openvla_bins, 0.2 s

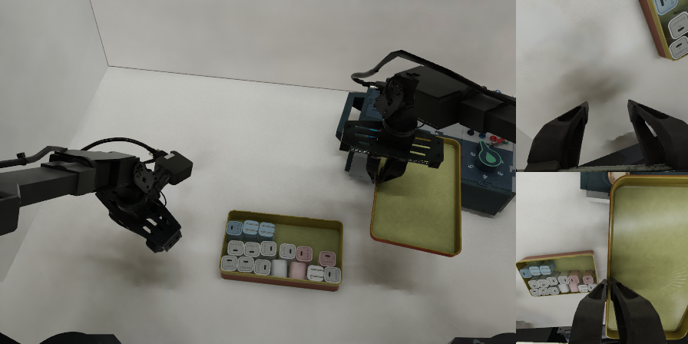R 200 10 766, 0 57 82, 97 20 -14, 2. L -188 114 792, 0 57 82, 78 51 -35, 52. Camera 820, 0 -57 -82

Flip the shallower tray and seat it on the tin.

119 121 133 129 143 151 0 128 128 128 128 128 128 199
